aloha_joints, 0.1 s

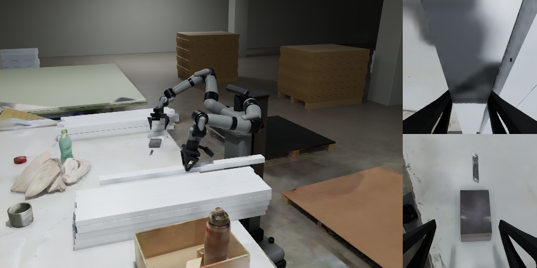R joints -38 130 -42 -122 64 -4 -58, 381 -375 108, 35 51 -79, 83 -56 1, 88. L joints -75 49 -41 -77 -105 -88 6, 550 288 144, 27 -7 -96, 26 96 0, 46. Torso joints 516. Base. Camera 1277 1586 848, -50 -80 -34, -85 53 0
[-1.308, 0.854, -0.709, -1.343, -1.840, -1.543, 0.100, 0.51, -0.658, 2.266, -0.731, -2.136, 1.111, -0.071, -1.015, 0.98, 0.516, 0.000, 0.000, 0.000]

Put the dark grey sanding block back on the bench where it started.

[-1.319, 0.854, -0.747, -1.320, -1.889, -1.515, 0.175, 0.36, -0.658, 2.266, -0.731, -2.136, 1.111, -0.071, -1.015, 1.00, 0.516, 0.000, 0.000, 0.000]
